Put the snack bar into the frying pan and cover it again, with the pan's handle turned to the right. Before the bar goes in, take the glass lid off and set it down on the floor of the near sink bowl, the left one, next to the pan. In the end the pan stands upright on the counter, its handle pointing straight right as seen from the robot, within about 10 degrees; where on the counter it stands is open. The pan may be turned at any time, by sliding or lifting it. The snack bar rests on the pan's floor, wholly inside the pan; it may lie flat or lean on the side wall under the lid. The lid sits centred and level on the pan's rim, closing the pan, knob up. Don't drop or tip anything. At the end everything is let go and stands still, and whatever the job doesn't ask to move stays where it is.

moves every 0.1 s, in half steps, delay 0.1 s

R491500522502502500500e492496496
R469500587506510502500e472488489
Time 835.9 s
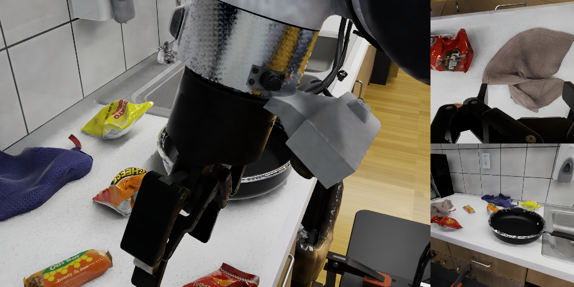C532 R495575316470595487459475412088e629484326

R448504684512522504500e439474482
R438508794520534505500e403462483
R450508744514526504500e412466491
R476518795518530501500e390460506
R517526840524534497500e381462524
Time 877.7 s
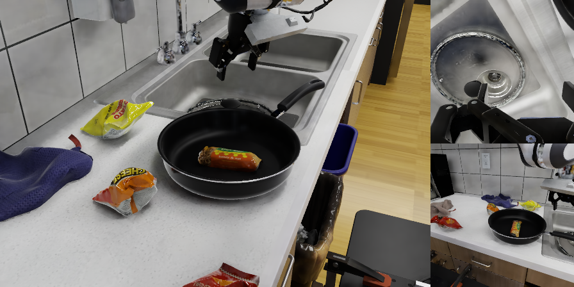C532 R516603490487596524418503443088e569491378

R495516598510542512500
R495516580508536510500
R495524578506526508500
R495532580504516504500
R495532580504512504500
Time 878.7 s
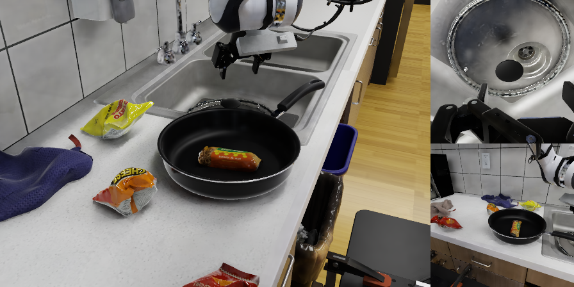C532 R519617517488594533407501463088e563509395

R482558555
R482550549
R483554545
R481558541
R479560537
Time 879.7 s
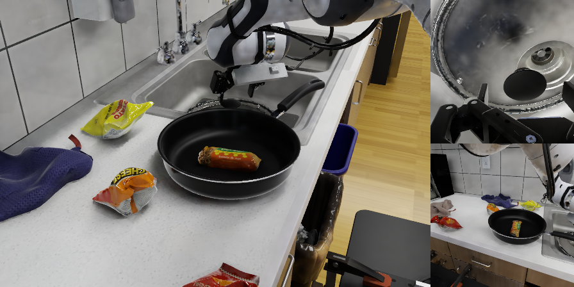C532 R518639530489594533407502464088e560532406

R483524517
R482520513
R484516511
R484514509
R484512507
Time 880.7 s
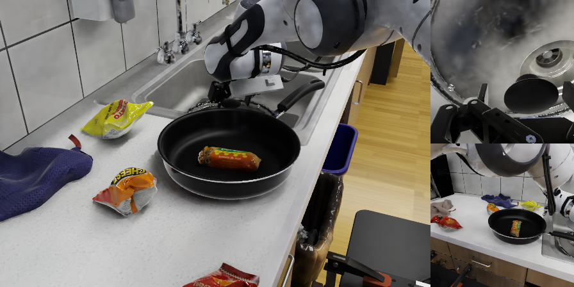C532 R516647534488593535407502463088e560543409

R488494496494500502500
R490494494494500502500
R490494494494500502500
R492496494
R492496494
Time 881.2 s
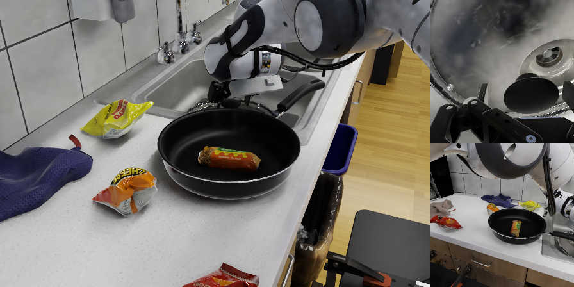C532 R516647534488593535407501463088e560544409

R490496492
R490496492
R490494492
R490494492
R492494492
R492496492494500500460
R492496492494500500460
R492494492494500500460
R492494494496500500460
R492494494496500500460
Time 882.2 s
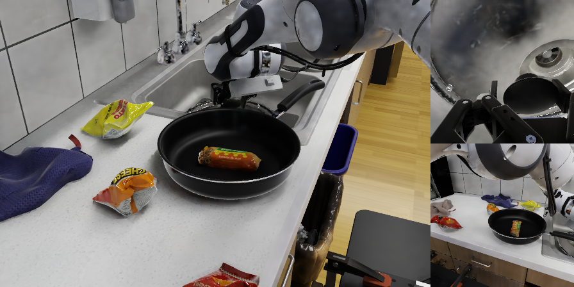C532 R515647534487593534407501463059e560544409

R494496494496500500460
R494496494496500500460
R494496494496500500460
R494496494
R494496494
R494496494
R494496494
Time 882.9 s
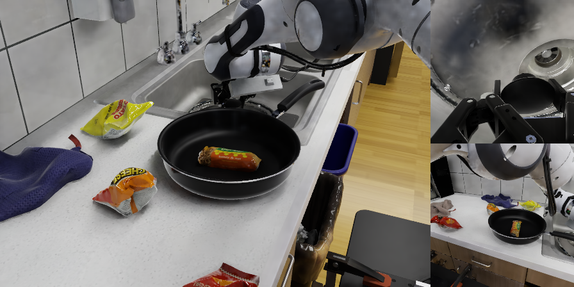C532 R515647534488593534407501463059e560544409

R494462494
R494428496498498500490
R496382496500494500490
R500338500502492502490
R504356500502492500490
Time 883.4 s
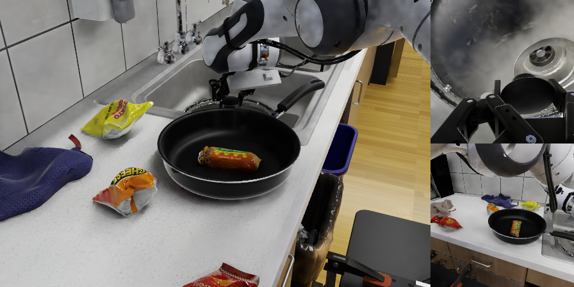C532 R514642533487594531407500462059e560541409

R510346494502492500490
R514344486502492498490
R513334484502490498490
R513322482502490498490
R513360482502492498490
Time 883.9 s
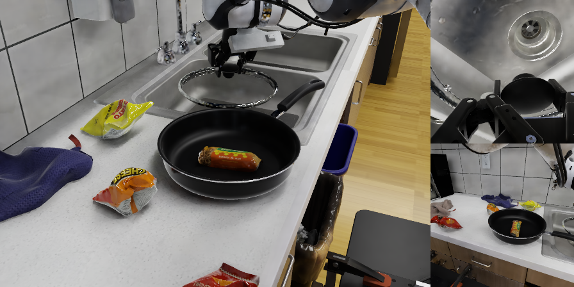C532 R513615535485594531409499458059e562528405

R515362467502490498490
R515362455502490498490
R513368422502488498490
R512368392504486498490
R513400402504490496490
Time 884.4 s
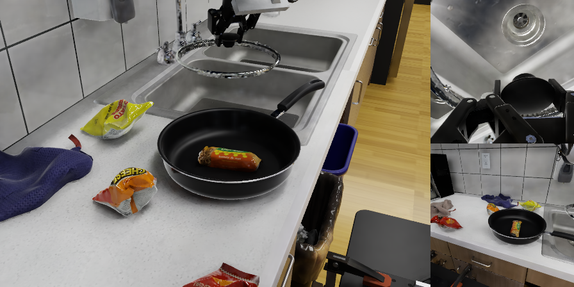C532 R512596531482594530411498454059e565516401

R514430391504492496490
R516454389504492496490
R516468385506492498490
R517470409508494498490
R517468407510496500490
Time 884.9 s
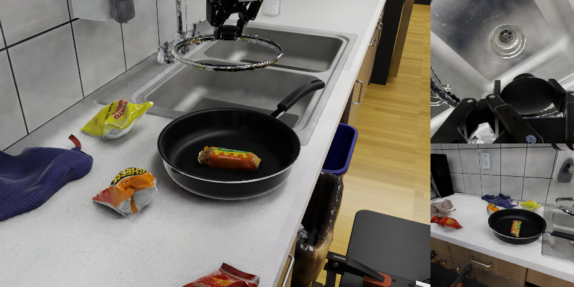C532 R512588514482595526414498449059e568501390

R515466405510496500490
R515466395512494500490
R513466414512496500490
R515466409512496500490
R515466407512496502490
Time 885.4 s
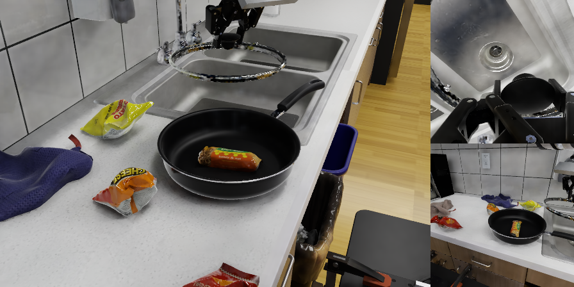C532 R511588499482595525416498446059e570492380

R515468399512496502490
R513468418512498502490
R513466414512498502490
R513466410512500504490
R511466402512500504490
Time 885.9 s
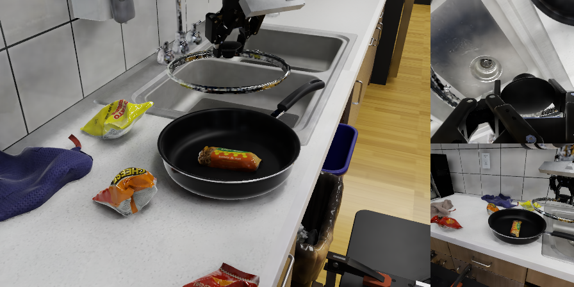C532 R511588483481595524418499442059e574485369

R511466420512500504490
R511466416512500504490
R511466412512500504490
R509466404512500504490
R507466422512500506490
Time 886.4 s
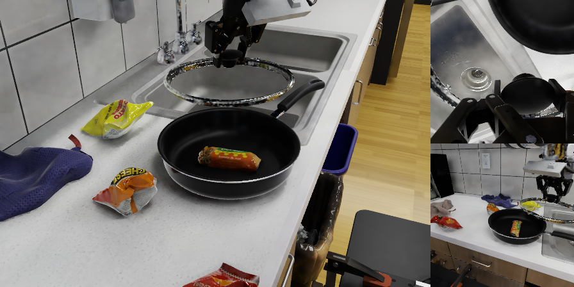C532 R511588469481595523420499440059e578480361

R507466418512500506490
R509466414512500506490
R509468406512498506490
R507468424512500506490
R508468426512500506490
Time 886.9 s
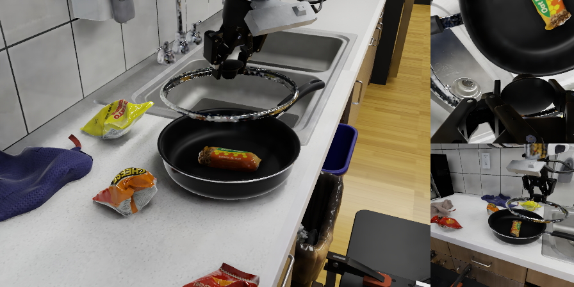C532 R510588452481596522422499438059e583477350

R508468432512500508490
R506470438512500508490
R504470444512500508490
R504470452512502508490
R505470468512502508490
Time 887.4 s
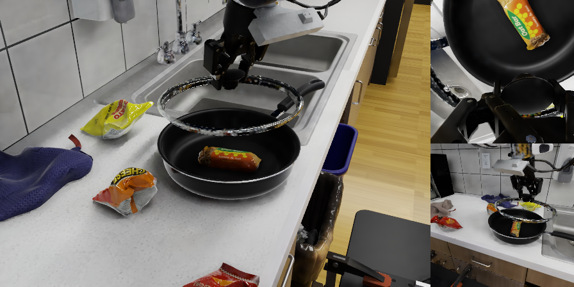C532 R511587441481596522423499436059e587475343

R503470476512502508490
R503470480512502508490
R501470482512502508490
R499470480512502508490
R499472480512502508490
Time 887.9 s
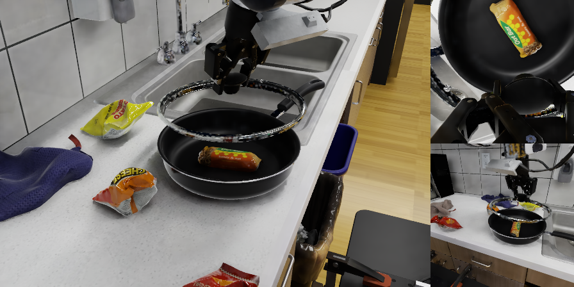C532 R511587437481596522424499435059e589475340

R499472480512504508490
R499472484512504508490
R500472490512504508490
R500470496512502508490
R500470500512502508490
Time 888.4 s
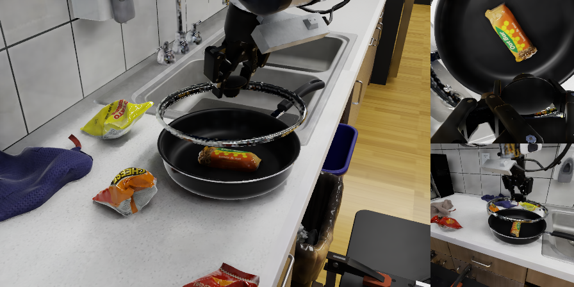C532 R511587434481596522424500435059e590475338

R500472502512502508490
R500472502512502508490
R500472502510502508490
R500472502510504508490
R500472502510504508490
R500472502512504508490
R500472502512502508490
R500472504512502508490
R500472502510502508490
R498472502510502508490
R498502504510502508490
R496530506510502508490
R496530506510502508490
R494540508510502508490
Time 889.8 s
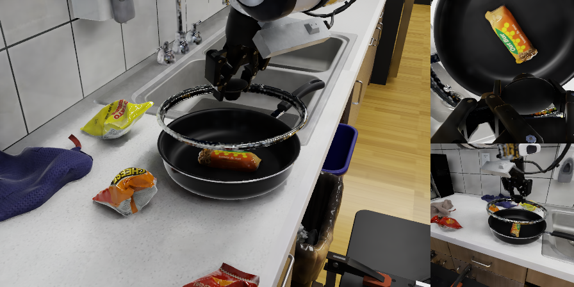C532 R512591433480595523424500436059e590475339

R490540510510502508490
R488526512510502508490
R490518512510502508490
R490512510510502508490
R490508510510502508490
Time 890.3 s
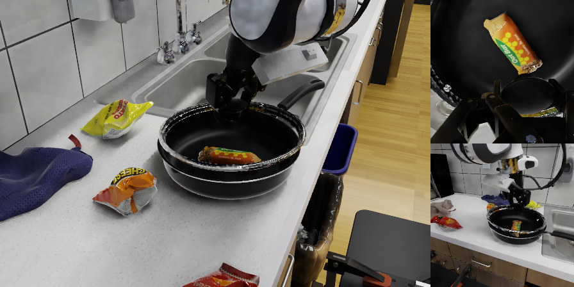C532 R511600434480595523423500436059e586475344

R492508508510502508490
R492500508510502508490
R492500508510502508490
R492498508510502508490
R494502506510502506490
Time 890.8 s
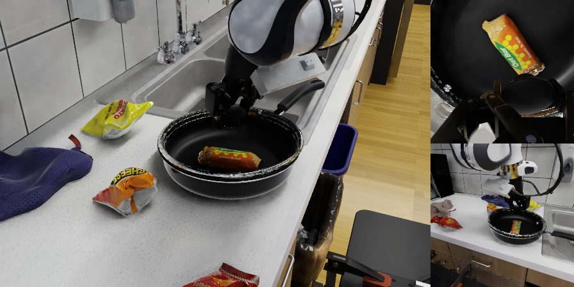C532 R511603434480595523424500436059e584476346

R496506506508502506490
R498510504508502506490
R500514502506502506490
R500510502506502504490
R500506500506502504490
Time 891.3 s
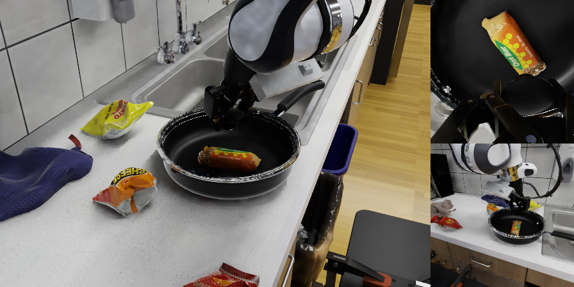C532 R510604435479595524424500435059e583476348

R500506500506502504490
R500506500506504504490
R500506500506504504490
R500506500506504504490
R500506502506502504490
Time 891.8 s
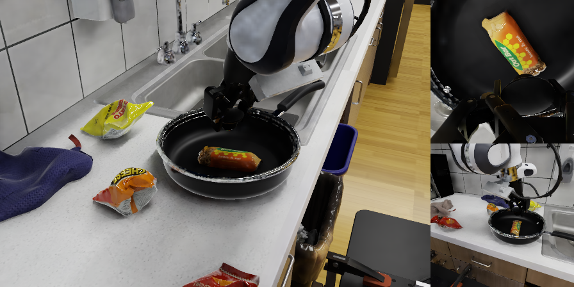C532 R510605435480595525423500436059e583476348

R502506502506502504490
R502506502506502504490
R502506500506502504490
R502506500506502504490
R502506502506502504490
R502506502506502504490
R502506502506502504515
R502506500506502504515
R502506500506502504515
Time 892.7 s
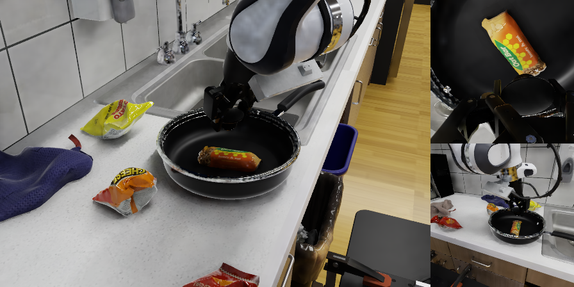C532 R510605435479594525423500436065e583476348

R502506500504502504510
R502504500
hold
hold
hold
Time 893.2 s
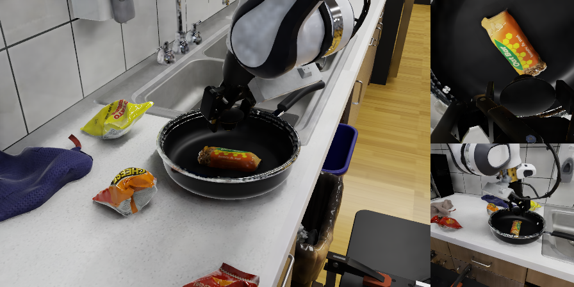C532 R510605435479594526423501436075e582476348

R504502498
R504502498
hold
R508470490
R515440481
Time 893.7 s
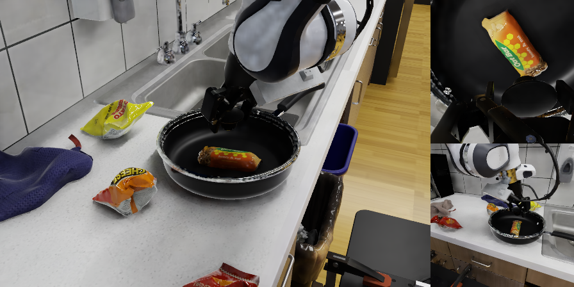C532 R510605435478594527423500436075e583476348

R525424483500504500492
R536416485496506500492
R544432493492520500494
R548450502488534500500
R550470514484544499500
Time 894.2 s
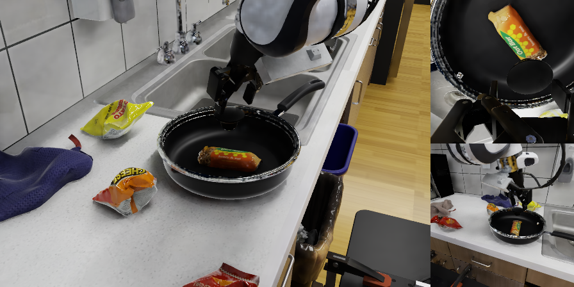C532 R513595436478593528420499441066e588475341

R551484528482548499500
R551488542482550497500
R550490548484550497500
R546494553484550495500
R544498555482550495500
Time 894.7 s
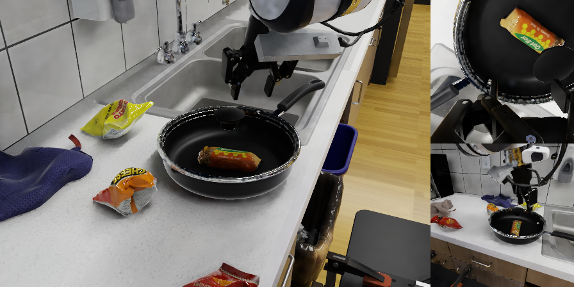C532 R523592442485596525405493471066e590475341

R542500555482552495500
R542500557482552497500
R542500557482552497500
R544500557480550497500
R544498557480550497500
